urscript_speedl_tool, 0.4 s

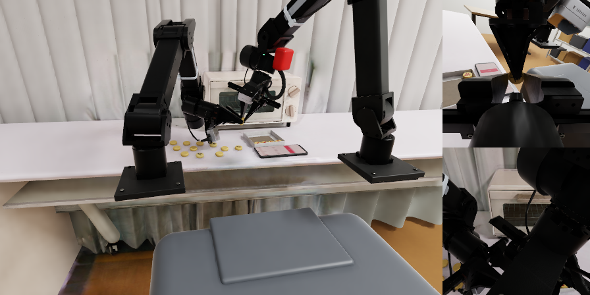R 70 235 762, -37 92 -9, 86 31 -40, 8. L 60 243 764, 90 17 -39, -35 -23 -91, 25. Camera 352, 0 40 92, 100 0 0

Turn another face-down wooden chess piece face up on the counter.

speedl(in_tool([0.002, -0.001, -0.019, -0.07, 0.00, 0.00]), a=5) # right
rq_move(184) # right
speedl(in_tool([-0.002, 0.004, 0.001, -0.01, -0.03, -0.02]), a=5) # left
rq_move(210) # left
